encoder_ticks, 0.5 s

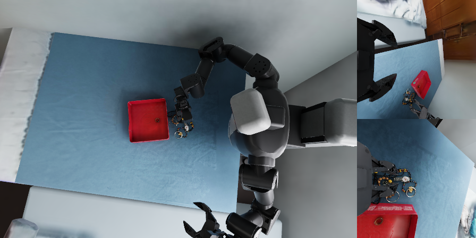R joints -53 -41 66 -125 5 50 80, 331 -27 52, -17 37 -92, 91 42 0, 29. L joints 25 27 71 -151 -4 78 -95, 267 445 233, 74 -32 -60, -38 -93 3, 92. Camera 348 179 1253, 2 -18 -98, -99 -13 0
1444,1587,2803,627,2106,2618,2958,29,2334,2351,2861,327,2005,2932,967,92

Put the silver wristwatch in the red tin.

1330,1559,2907,627,1963,2618,2844,28,2334,2351,2861,327,2005,2932,967,92
